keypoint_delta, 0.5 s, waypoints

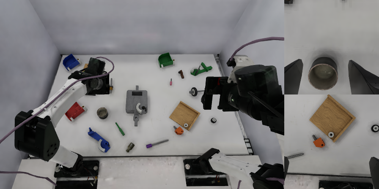R 261 475 281, -6 67 74, 100 4 5, 93. L -205 708 456, -5 84 54, 100 3 5, 54. Camera 852, 1 85 53, 100 -1 0

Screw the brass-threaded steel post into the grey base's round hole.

R501497500500496502500496503 L512537553500500498509503497
